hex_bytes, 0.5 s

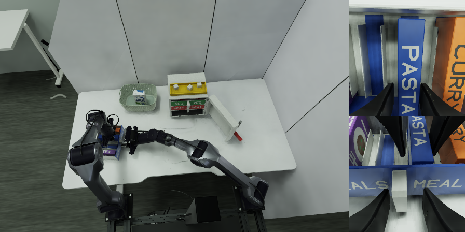R -292 1011 396, -84 55 6, 7 -1 100, 35. L -351 986 414, 1 100 1, 6 -1 100, 28. Camera 1038, -2 88 48, 100 2 0

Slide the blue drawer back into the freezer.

7FC7FA7FB809815813FFF7B57B052F7828B398ABB1
